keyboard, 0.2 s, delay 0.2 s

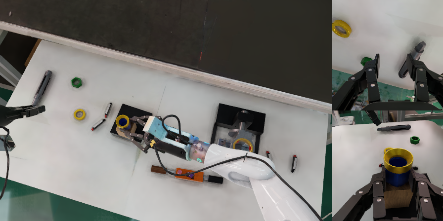R -127 810 254, -85 35 40, 42 -2 91, 35. L -449 858 329, 25 85 47, -97 23 10, 44. Camera 931, 0 94 35, 100 0 0

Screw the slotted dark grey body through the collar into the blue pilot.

R> x35 L> a10 f3 w3 i2 e2 j3 x1
